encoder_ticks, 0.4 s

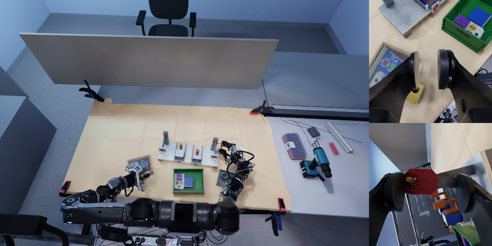R joints 31 11 36 47 72 -1 -71, 459 -213 108, 76 61 -22, -28 -1 -96, 61. L joints -2 -94 48 118 -58 -9 -9, 244 215 165, 58 -63 -52, -74 -68 0, 22. Camera -143 1 1255, 55 2 -83, 5 -100 1
2395,2173,2458,2580,2869,2032,1243,61,2025,978,2589,3387,1392,1947,1943,22

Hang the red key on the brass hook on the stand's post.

2396,2173,2459,2580,2869,2032,1243,82,2025,978,2589,3387,1392,1947,1943,22
